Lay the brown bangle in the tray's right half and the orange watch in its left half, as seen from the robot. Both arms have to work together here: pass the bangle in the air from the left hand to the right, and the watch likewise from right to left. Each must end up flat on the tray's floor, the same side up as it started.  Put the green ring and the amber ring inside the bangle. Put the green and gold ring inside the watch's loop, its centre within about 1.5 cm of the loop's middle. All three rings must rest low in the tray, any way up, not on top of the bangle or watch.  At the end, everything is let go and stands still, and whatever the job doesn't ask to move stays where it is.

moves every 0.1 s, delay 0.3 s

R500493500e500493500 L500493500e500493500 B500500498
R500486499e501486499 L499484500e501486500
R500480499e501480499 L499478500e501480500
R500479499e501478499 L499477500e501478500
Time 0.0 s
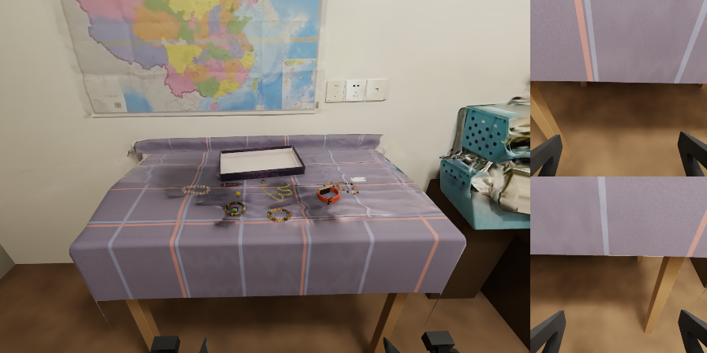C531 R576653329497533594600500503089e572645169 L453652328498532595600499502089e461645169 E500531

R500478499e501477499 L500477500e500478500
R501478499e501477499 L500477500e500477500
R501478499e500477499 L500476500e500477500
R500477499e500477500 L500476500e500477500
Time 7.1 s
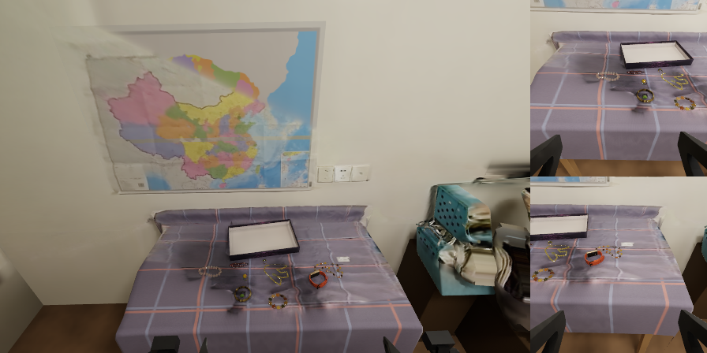C531 R575653330497533594600500503089e571646171 L452652330499532595600499502089e461647171 E500531

B520504500
B520504500
B520504500
B520504500
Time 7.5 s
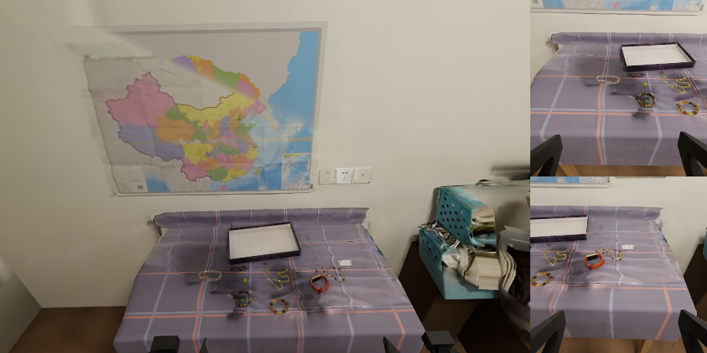C531 R576656333496533594600500504089e575648173 L453655331497532595600499503089e464649171 E500531

B520504500
B520504500
B520504500
B520504500
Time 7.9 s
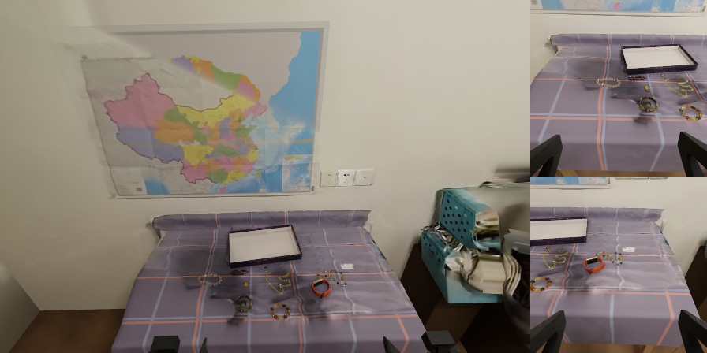C531 R577653326497533594600500503089e574646167 L455652326498532595600499502089e463646166 E500531

B520504500
B520504500
B519504500
B519504500
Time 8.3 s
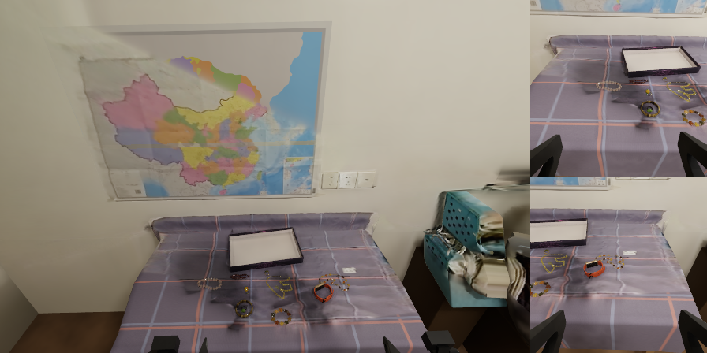C531 R574656331496533594600500504089e572649172 L451655330498532595600499503089e461649170 E500531

B519504500
B520504500
B520504500
B520504500
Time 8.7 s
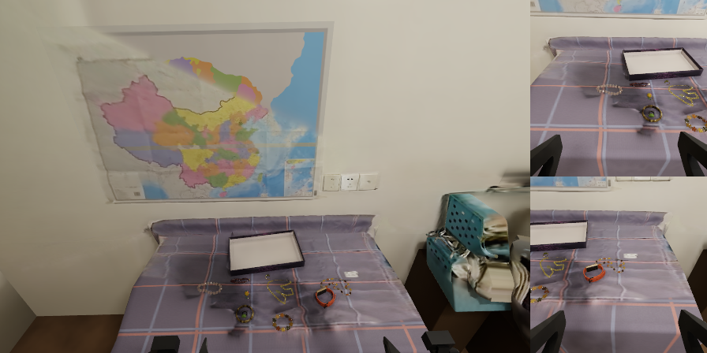C531 R574650331497533594600500503089e571643171 L452649330498532595600499502089e461643171 E500531

B520504500
B520504500
B520504500
B520504500
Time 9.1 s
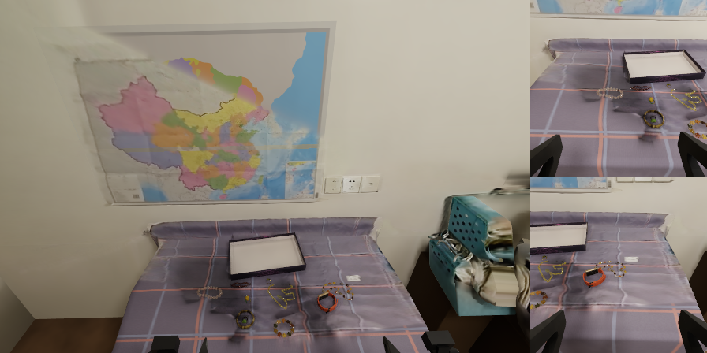C531 R576655330498533594600500502089e572648171 L453654330499532595600499501089e461649171 E500531

B520504500
B520504500
B520504500
B520504500
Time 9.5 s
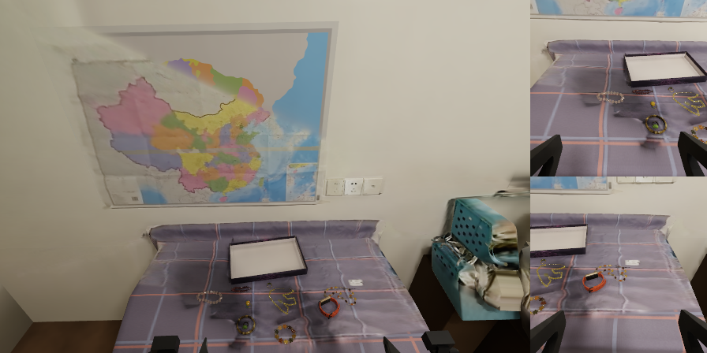C531 R576656331497533594600500503089e573649171 L453655330498532595600499502089e462650170 E500531

B520504500
B520504500
B520504500
B520504500
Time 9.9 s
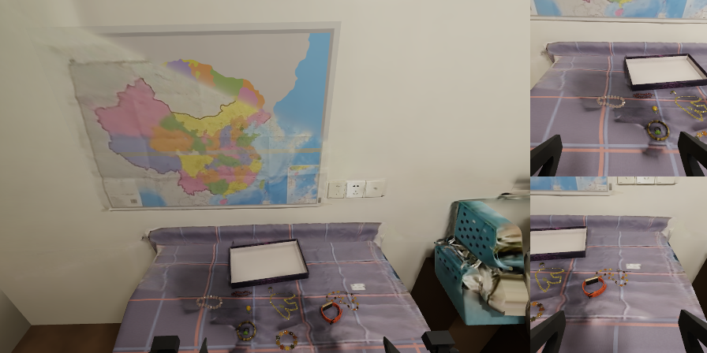C532 R576657330496533594600500504089e574650170 L453656328498532595600499503089e463651169 E500531

B520504500
B520504500
B520504500
B520504500
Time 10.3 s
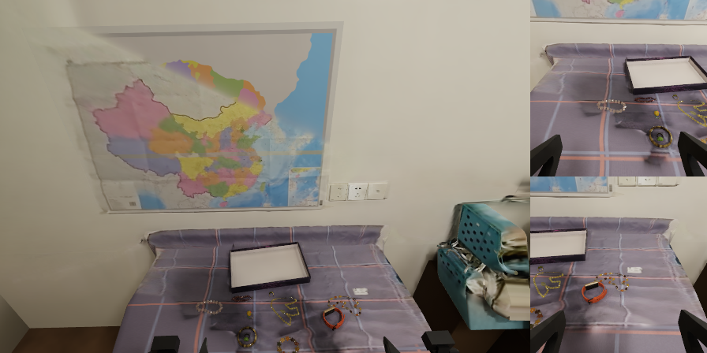C531 R575655330497533594600500503089e572648171 L452654329498532595600499502089e462648170 E500531

B520504500
B519504500
B519504500
B519504500
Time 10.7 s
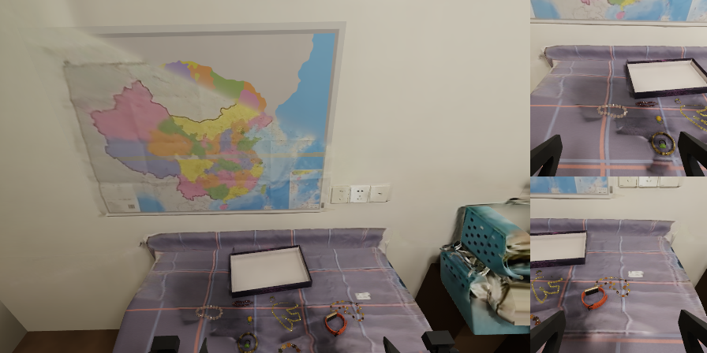C531 R575656330497533594600500503089e572649171 L452655329498532595600499502089e462650169 E500531

B520504500
B520504500
B520504500
B520504500
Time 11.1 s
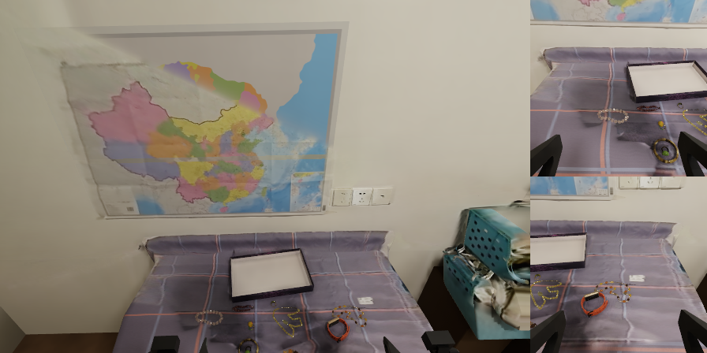C531 R578652328496533594600500504089e576645168 L456651326498532595600499503089e466646167 E500531

B520504500
B520504500
B520504500
B520504500
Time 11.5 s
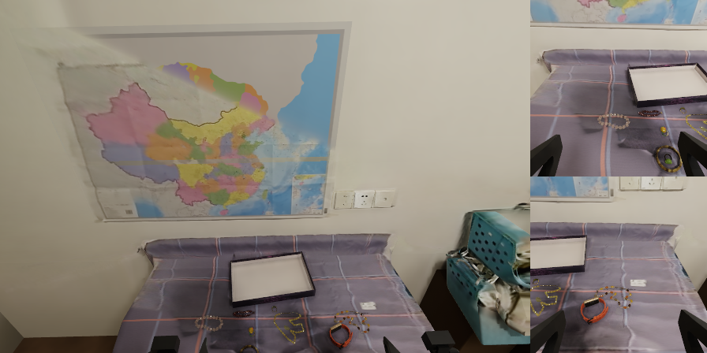C531 R575656329497533594600500503089e572649170 L452655329499532595600499502089e461649169 E500531

B520504500
B520504500
B520504500
B520503500
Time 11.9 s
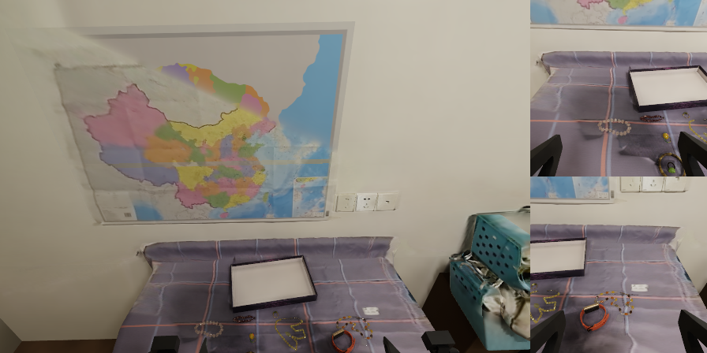C531 R576655331497533594600500503089e573648171 L453654330498532595600499502089e462648170 E500531

B520503500
B520504500
B520504500
B520504500
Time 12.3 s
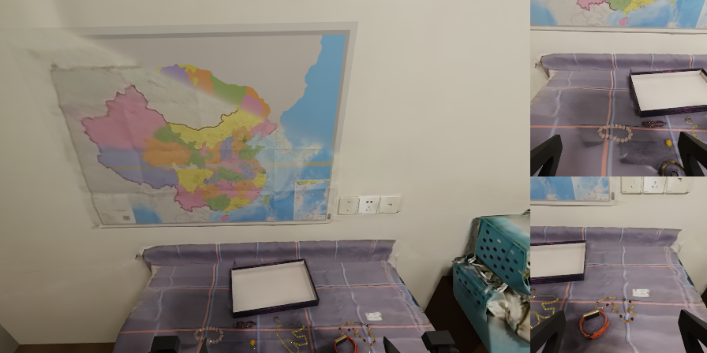C531 R576655333496533594600500505089e575648173 L453654330497532595600499503089e464649171 E500531

B520504500
B520504500
B520504500
B520504500
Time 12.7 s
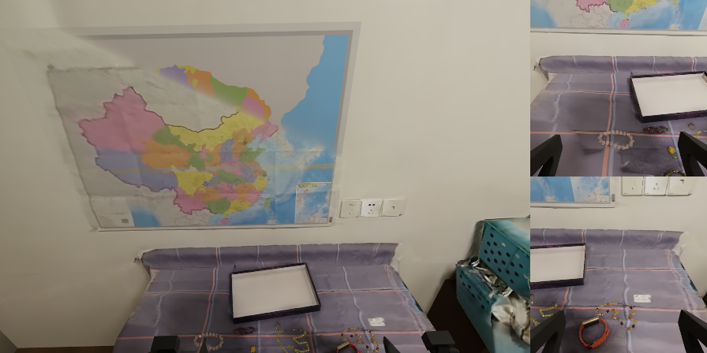C531 R577659329496533594600500504089e575652170 L454658328498532595600499503089e464652168 E500531

B520504500
B520504500
B519504500
B519504500
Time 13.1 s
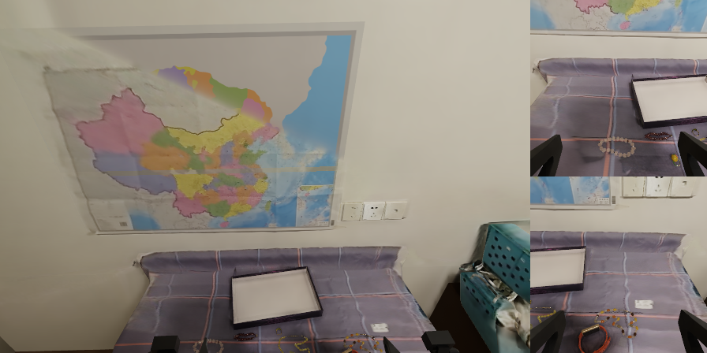C531 R578658332497533594600500504089e576651172 L455657330498532595600499503089e465651171 E500531

B519504500
B520504500
B520504500
B520504500
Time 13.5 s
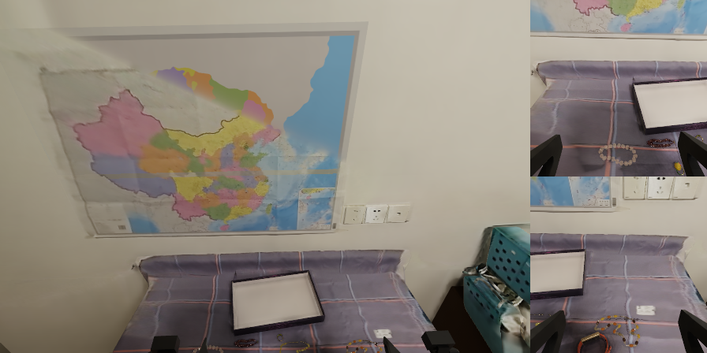C532 R582655329496533594600500504089e580648169 L459654327498532595600499503089e469648168 E500531

B520504500
B520504500
B520504500
B520504500
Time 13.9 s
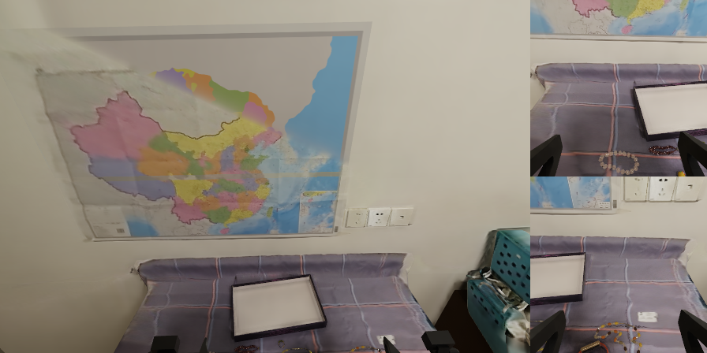C530 R574657332496533594600500504089e572650172 L451656330498532595600499503089e461651171 E500531

B520504500
B520504500
B520504500
B520504500
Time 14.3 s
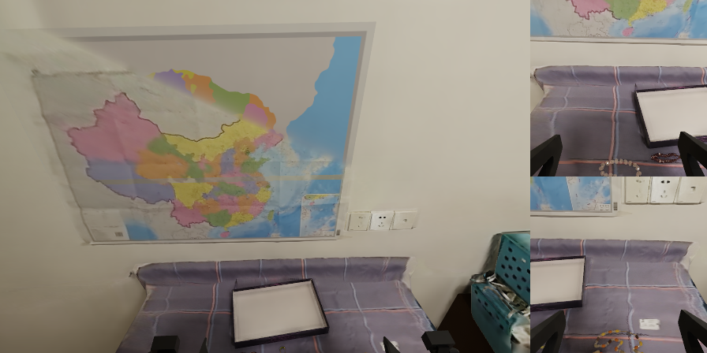C531 R575656333497533594600500503089e572648173 L452655331498532595600499502089e462649172 E500531

B520504500
B520504500
B520504500
B520504500
